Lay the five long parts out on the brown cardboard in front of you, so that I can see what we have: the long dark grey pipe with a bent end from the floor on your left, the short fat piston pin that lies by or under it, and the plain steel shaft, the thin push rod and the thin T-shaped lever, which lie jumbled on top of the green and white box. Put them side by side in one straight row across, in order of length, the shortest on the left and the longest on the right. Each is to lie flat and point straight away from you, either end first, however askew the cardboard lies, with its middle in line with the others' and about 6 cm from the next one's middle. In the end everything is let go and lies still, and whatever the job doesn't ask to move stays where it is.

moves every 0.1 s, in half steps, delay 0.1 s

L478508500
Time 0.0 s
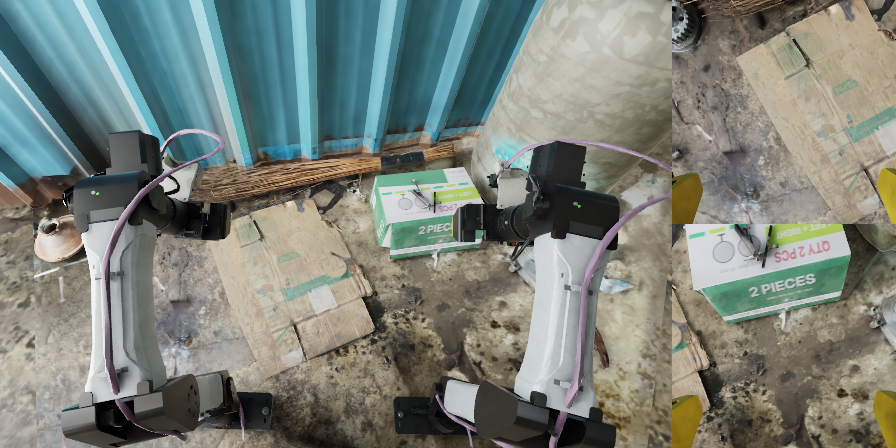C555 R569637341502586551600499498094 L432637345503588548600499496094

L457518500497498499500
L435528500493494498500
L425534501488492498500
L426538503488494496500
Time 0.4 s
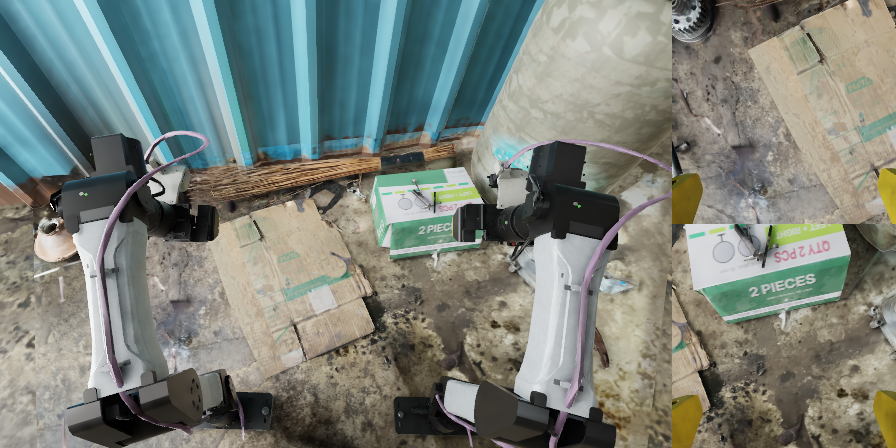C555 R569637341502586551600499498094 L425640345501589546600499501094

L427540501486494497491
L426540499486494497491
L426538499486494497495
L453524501492498497500
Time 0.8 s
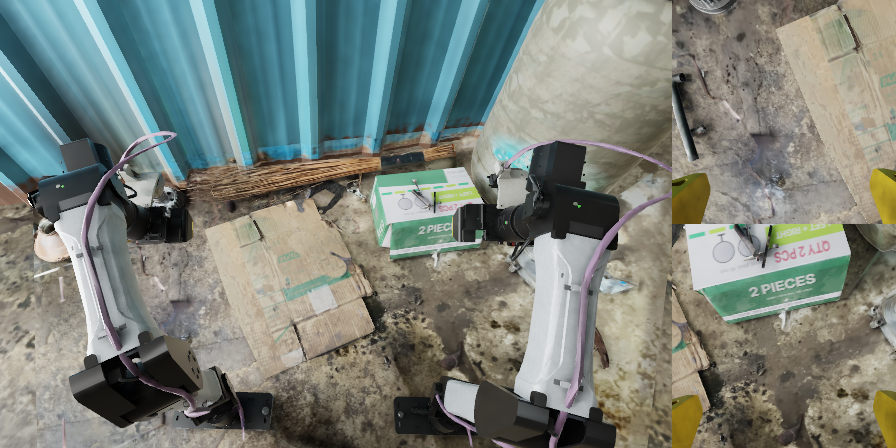C555 R569637341502586551600499498094 L412647344499593538600498509086

L451522502493496498491
L445520502493494498491
L427528501491490499495
L418538500488488498481
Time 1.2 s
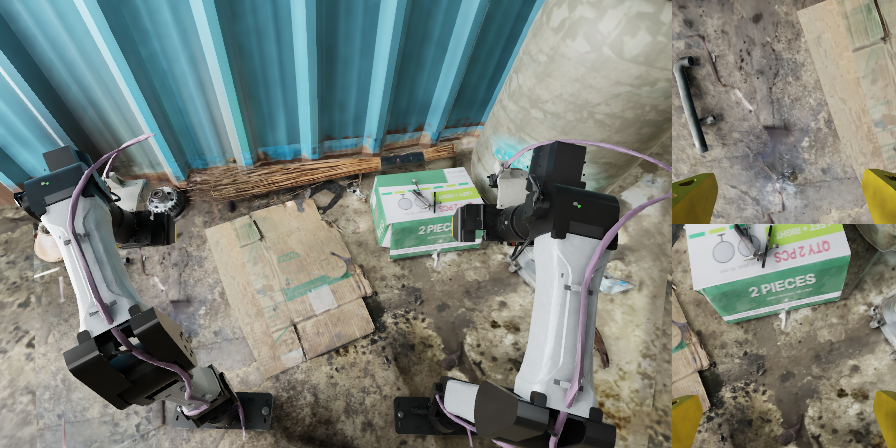C555 R569637341502586551600499498094 L403653344499595531599496514078

L420540499487488499481
L420536499487488501490
L418538500486488503491
L419542497486488503491
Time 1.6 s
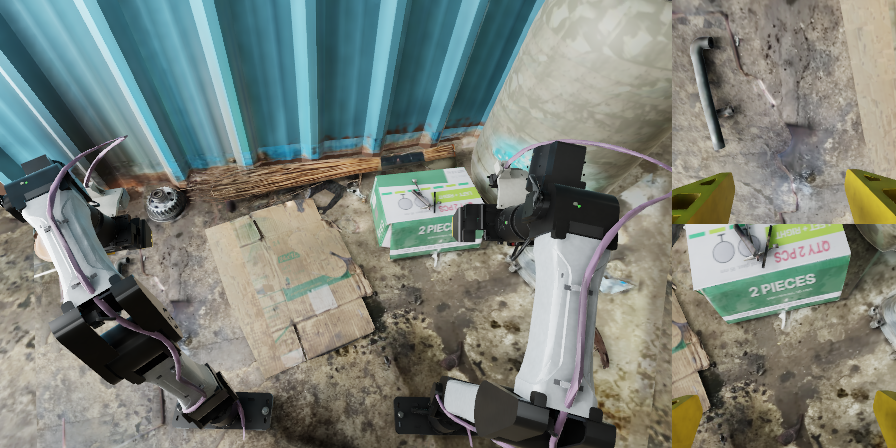C555 R569637341502586551600499498094 L390661344500597524597495522057

L421544497484488502494
L423548496484486502500
L423550496484486502500
L431550493486486501500
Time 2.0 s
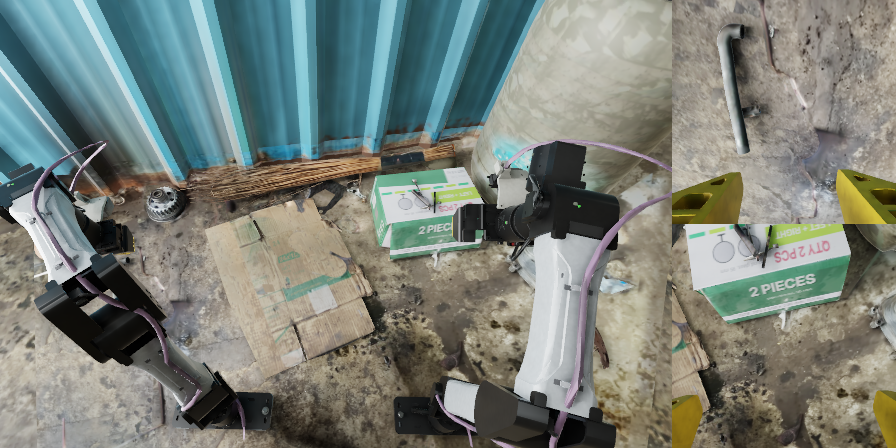C555 R569637341502586551600499498094 L379670345499599516595497530050

L446534493489490500500
L457528493492492501500
L464522495494494502500
L468524495496496501500
